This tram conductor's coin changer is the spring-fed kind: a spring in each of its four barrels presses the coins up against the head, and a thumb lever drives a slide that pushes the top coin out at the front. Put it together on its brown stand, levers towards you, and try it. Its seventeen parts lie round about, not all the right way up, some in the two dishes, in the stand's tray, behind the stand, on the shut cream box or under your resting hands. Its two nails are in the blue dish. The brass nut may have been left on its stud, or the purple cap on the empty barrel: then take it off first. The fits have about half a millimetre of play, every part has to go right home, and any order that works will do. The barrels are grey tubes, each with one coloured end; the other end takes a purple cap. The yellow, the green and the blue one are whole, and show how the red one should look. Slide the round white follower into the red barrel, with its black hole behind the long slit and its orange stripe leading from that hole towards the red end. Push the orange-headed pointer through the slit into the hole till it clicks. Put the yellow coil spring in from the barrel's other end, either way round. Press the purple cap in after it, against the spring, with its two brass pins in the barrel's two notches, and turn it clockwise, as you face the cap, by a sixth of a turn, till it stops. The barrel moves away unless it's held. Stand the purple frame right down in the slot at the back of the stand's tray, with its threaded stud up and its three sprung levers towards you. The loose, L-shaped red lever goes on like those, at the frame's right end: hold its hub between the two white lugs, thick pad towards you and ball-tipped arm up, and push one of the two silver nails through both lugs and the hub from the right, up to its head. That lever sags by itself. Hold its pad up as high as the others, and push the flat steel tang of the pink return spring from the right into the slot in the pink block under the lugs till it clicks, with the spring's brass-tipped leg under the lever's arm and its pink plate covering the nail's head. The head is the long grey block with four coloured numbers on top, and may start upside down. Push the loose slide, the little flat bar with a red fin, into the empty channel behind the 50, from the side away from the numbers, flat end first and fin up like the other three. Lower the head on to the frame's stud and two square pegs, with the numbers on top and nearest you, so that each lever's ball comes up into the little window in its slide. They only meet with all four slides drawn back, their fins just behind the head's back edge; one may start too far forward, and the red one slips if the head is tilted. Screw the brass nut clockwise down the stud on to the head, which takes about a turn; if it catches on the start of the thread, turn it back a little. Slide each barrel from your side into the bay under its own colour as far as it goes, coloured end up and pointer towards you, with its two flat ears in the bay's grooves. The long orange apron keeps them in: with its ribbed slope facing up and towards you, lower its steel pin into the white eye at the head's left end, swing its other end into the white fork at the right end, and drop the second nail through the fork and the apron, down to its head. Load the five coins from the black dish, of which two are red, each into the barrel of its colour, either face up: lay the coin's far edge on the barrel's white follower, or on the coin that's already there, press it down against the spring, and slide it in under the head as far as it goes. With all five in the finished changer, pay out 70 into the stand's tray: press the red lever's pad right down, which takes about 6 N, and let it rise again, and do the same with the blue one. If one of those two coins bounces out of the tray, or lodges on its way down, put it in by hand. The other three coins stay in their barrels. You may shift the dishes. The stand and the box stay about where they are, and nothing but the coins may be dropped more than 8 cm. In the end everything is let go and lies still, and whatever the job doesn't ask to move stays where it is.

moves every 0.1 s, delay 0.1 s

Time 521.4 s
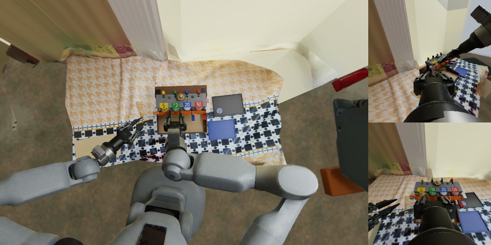C584 R488726286497569572600500504034e579651223 L455724278565534568573500431023e338639205

R501501492e498488503
R501499494
R500500495
R501501498500500500466
